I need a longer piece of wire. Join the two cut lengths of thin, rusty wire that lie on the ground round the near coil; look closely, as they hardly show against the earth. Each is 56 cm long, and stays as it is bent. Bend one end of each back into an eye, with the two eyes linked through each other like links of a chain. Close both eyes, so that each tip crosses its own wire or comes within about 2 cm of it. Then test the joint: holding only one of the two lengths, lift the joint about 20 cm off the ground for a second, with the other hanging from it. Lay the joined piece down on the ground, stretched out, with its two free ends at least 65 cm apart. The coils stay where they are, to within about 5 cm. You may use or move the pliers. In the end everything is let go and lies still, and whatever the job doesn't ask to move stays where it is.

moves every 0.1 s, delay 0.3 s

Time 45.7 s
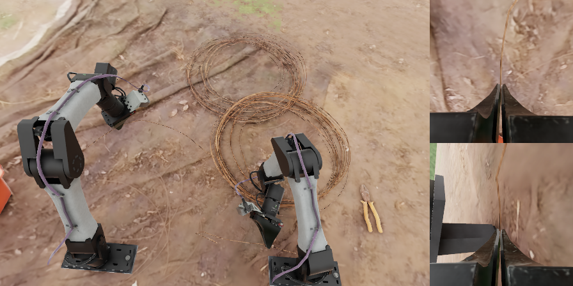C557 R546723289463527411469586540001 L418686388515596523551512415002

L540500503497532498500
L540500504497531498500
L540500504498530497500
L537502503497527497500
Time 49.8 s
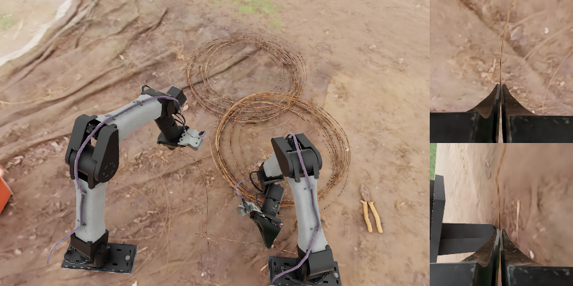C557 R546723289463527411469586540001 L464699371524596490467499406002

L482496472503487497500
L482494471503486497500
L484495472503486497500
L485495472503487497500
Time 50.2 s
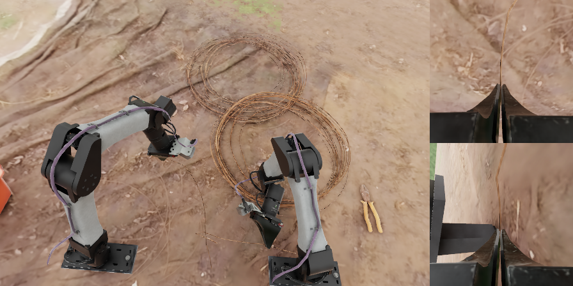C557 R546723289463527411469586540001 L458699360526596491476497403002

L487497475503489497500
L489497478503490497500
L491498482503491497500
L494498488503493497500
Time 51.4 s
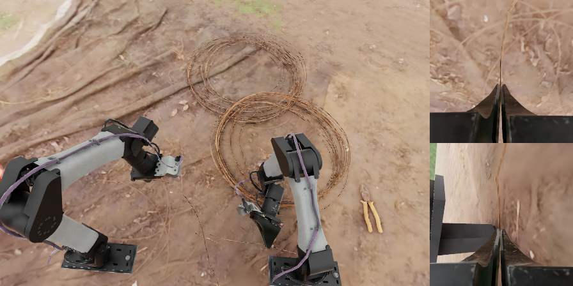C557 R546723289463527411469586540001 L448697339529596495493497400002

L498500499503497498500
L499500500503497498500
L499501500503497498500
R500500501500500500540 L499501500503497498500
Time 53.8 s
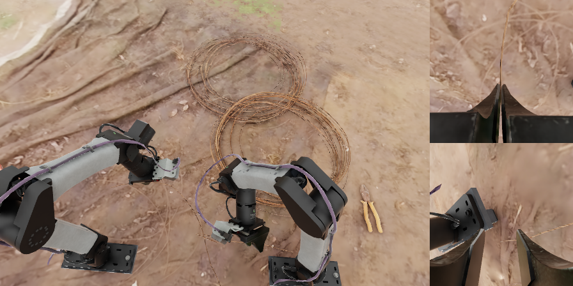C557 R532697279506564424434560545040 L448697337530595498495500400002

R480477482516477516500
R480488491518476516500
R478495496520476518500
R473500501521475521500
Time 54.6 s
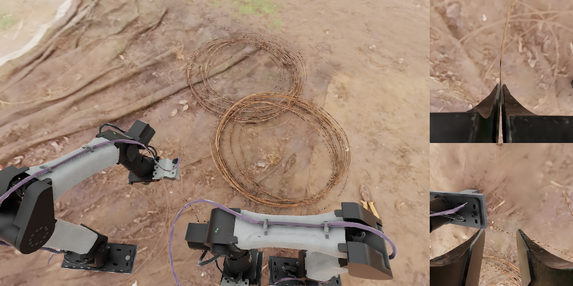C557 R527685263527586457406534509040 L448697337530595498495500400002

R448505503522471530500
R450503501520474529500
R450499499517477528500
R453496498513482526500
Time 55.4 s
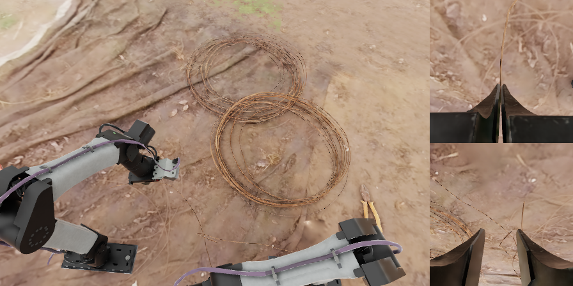C557 R516693262513599503407513465040 L448697337530595498495500400002

R476491497499497514500
R477491496499497514500
R477491496499498513500
R480492496499498512500
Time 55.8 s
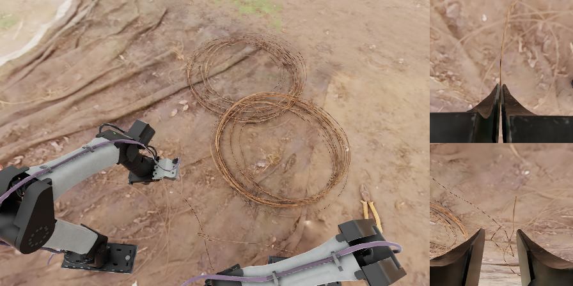C557 R513693263508599508408510462040 L448697337530595498495500400002

R484495497499499509500
R488497497499499506500
R493499498499500503500
R497500499
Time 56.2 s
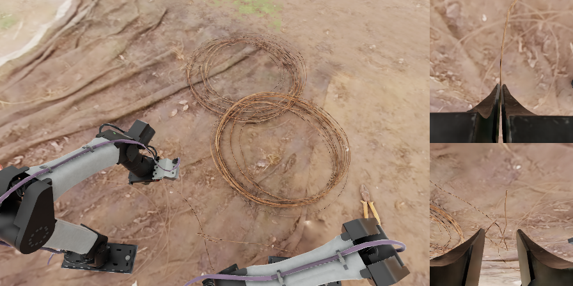C557 R510691263501600508408504460040 L448697337530595498495500400002

hold
hold
hold
hold
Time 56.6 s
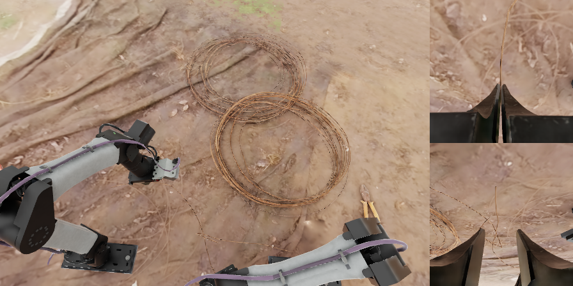C557 R507691262496600507409499459040 L448697337530595498495500400002

R501512502501499500494
R502524504503499500494
R503534506505498500500
R501537507506498501500
R497534504505498501500
R495531503503499501500
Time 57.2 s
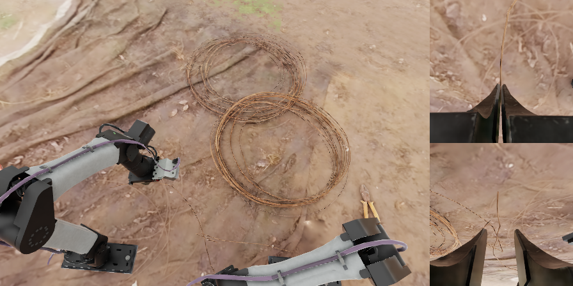C557 R508695263497600508409500459034 L448697337530595498495500400001

R494522501502499501490
R495516500501500501490
R497511501501500500494
R500509501
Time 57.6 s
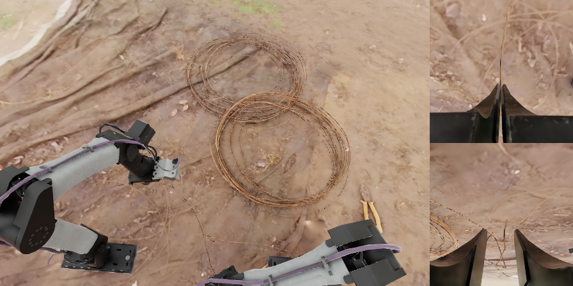C557 R509704264496599512409502458032 L448697337530595498495500400001

R502509502
R503508502
R504508503502500497475
R505508503502500497475
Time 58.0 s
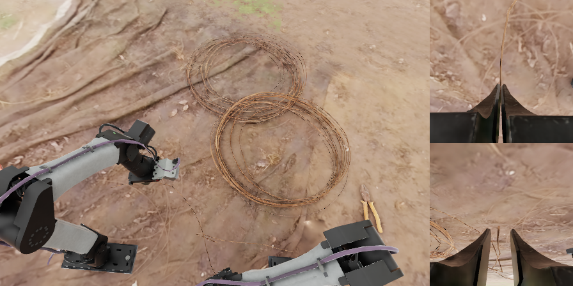C557 R507706264493599512410499457025 L448697337530595498495500400001

R504506502501500498489
R502503500
R501502499
R501502499
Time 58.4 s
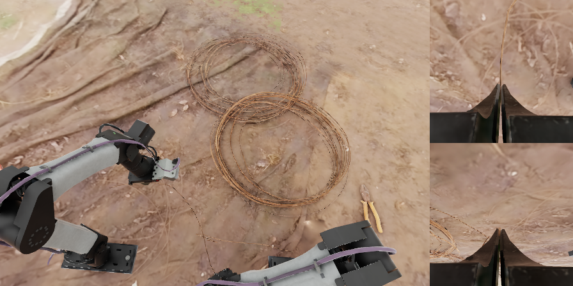C557 R508707265495599513409501458001 L447697337530595498495499400001

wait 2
L503500505501511500500
L505500508502523501500
L510499515502532501500
L515499522501538501500
L520500525500541500500
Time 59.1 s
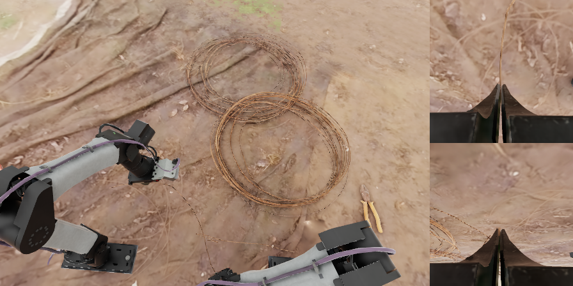C557 R508708265495599514409501458001 L447697337530595497493499400002

L522500525500542500500
L525501523499541500500
L527501522499540499500
L527502521499534499500
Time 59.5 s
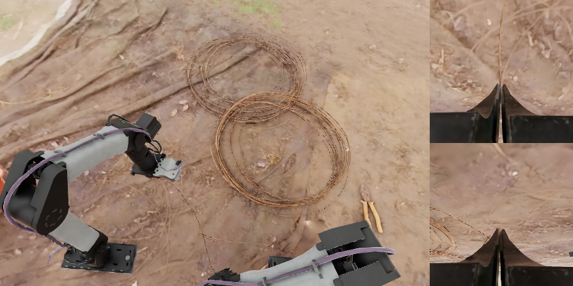C557 R508708265495599514409501458001 L451697343526596490466499406002

L526503519500529499500
L518503512500521499500
L510504507500514500500
L505504503499510500500
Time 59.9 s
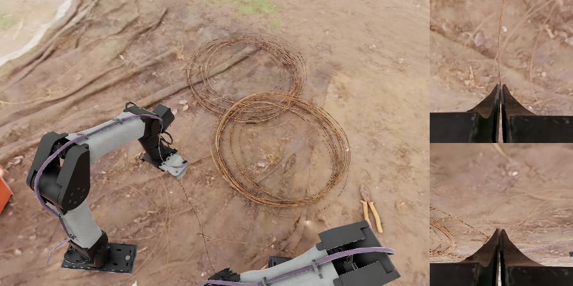C557 R508708265495599514409501458001 L459696351522596482439499421002

L504504502499509500500
L504504502499508500500
L504504501499508500500
L503504501499506500499
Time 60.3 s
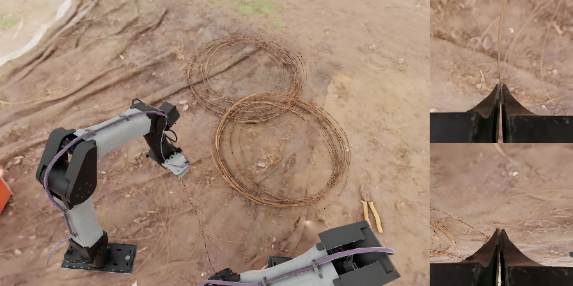C557 R508708265495599514409501458001 L461696353521596481433500426002

L502504500499504500499
L501502499
hold
hold
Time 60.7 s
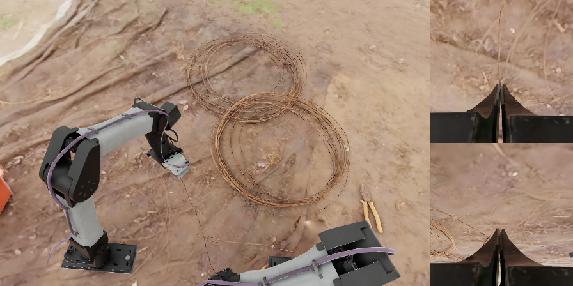C557 R508708265495599513409501458001 L462697354520596480429500430002

R502499501501512500500 L502500500500498500499
R503499501500525500500 L504500501499496500499
R499498500500535500500 L506500503499494500499
R496497499500543500500 L507501504499492500499
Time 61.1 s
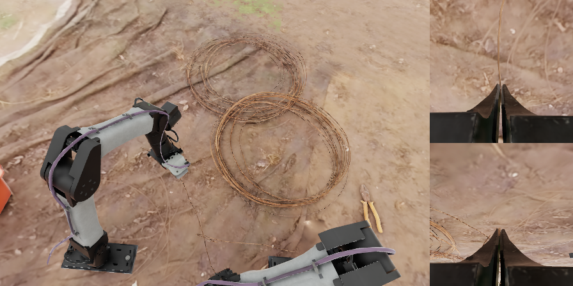C557 R508708265495599513409501458001 L462697354520596479428500431002

R495496500500548500500 L506501503498490501499
R497496500499550501500 L506501503498488501500
R497496501499552501500 L507501505498486500500
R497496502499553501500 L507500506499485500500
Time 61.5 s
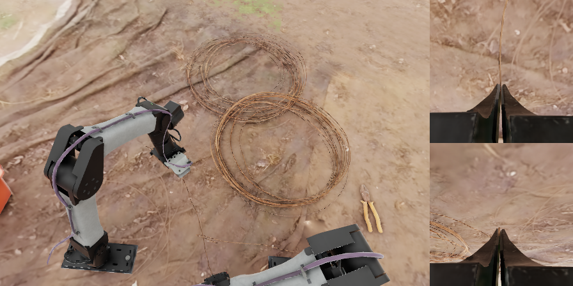C557 R505708263497599514403501475001 L465697355520596480427501432002

R496496503499554501500 L500500503499483500500
R498496503498553501500 L493500499499481500500
R496495503498553502500 L486501495499479500500
R494495504498553502500 L482501492499478499500
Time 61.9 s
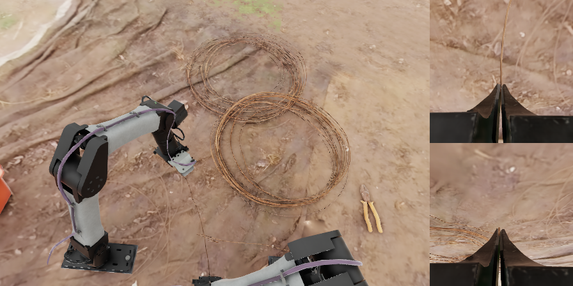C557 R501708262502599514401501511001 L467697356521596480427501431002

R490494506499552502500 L479496490500478499500
R490494509500552501500 L479492491501478499500
R490494510500552501500 L480492490501478498500
R489495509500552501500 L481494489500478498500
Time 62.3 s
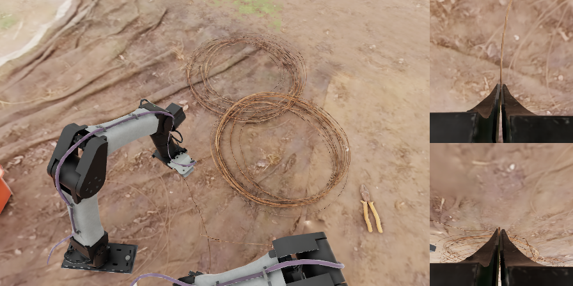C557 R497707262507599510412501548001 L464700354521595479433498426002

R489495510500552501500 L481496487500478498500
R490495511500551501500 L482496487500479498500
R491495512501551500500 L482496486500479498500
R491495513501551500500 L483496486500479498500
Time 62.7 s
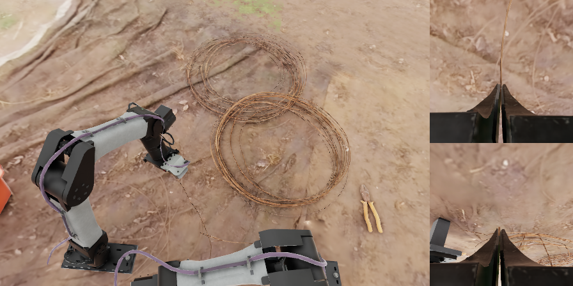C557 R492706266510599506437501578001 L458699351524595481441499419002

R492496513501551500500 L483497485499479498500
R493496514500551499500 L483497484499479499500
R494497515500551499500 L483497483499478499500
R495497515500551499500 L483497483499478499500
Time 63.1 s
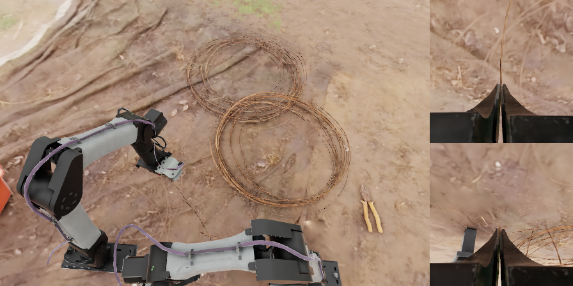C557 R488706270510599502471501596001 L453698347526595484450499414002

R496498515500551499500 L482498482499478499500
R497499515500551498500 L482499481498478499500
R497500515500552498500 L483499480498478500499
R498500515500552498500 L483499479498478500500
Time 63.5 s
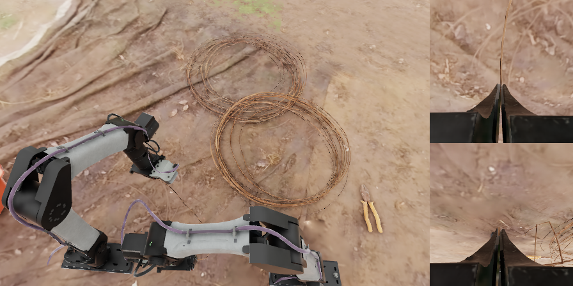C557 R485705277508600498509502600001 L449698342528595486458499409002

R499501515500552498500 L483499478498478500499
R500501515500552498500 L483499478498478500500
R501501515499552498500 L484499478498478500500
R503501514499552499500 L485499478498478500500
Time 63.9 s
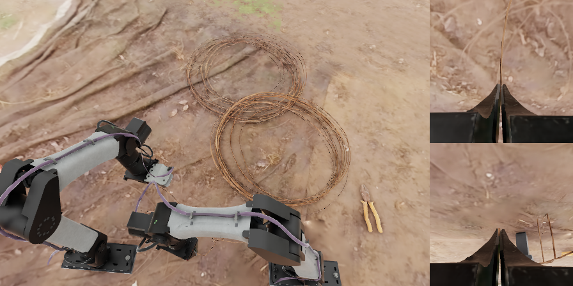C557 R485704283506600495546502589001 L445698337530595489467500406002

R502499514499552499500 L486499480498478500499
R501496514500552500500 L487499482499478500499
R497494515501552501500 L490500485499479500500
R495494516501552501500 L492501487498480500500
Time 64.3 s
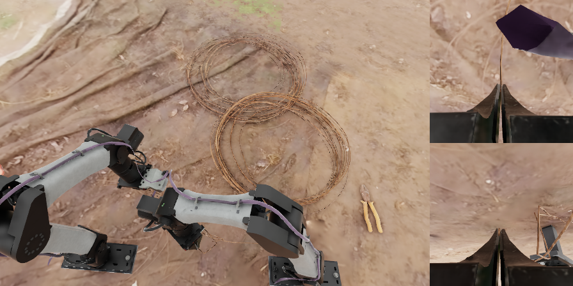C557 R487706289507599491576501565001 L441698332531595492476499403002

R494495518501554501500 L494501488498480501499
R495495522501556501500 L495502487497481501499
R497495524500557501500 L495502483497481501499
R496495524501556502500 L497501482497480501499
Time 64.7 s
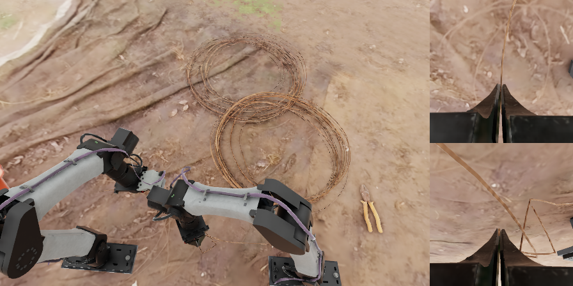C557 R488706292504599490594500535001 L440697329533594496486500401002

R493495522502555502500 L500501479497479501499
R491494522503554503500 L501502478497479500499
R493494523504552503500 L502503477498479500500
R494494525504551503500 L503503477498479500500
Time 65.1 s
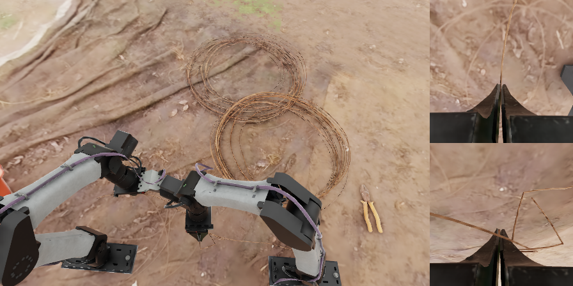C557 R491706297502599488600498494001 L439697326532595498496500400002

R495493524505546502500 L503503479498481500500
R495493524505543502500 L502504480498482500500
R495494523505536503500 L501505482498485499500
R496494522506530503500 L500505483498487499500
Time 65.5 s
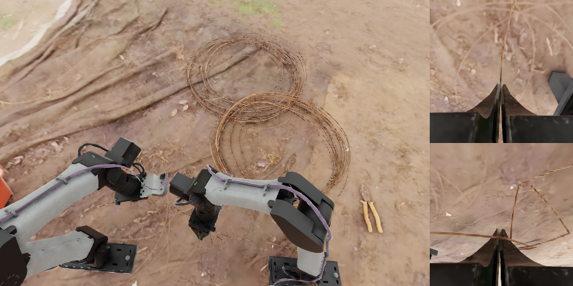C557 R494706298498599487591496459001 L441696321532595502505500400002

R495494521506524503500 L499505488498488500500
R494494521506520503500 L498505491498489500500
R493494521506518503500 L497505493498490500500
R493494521506517503500 L496505493498490500500
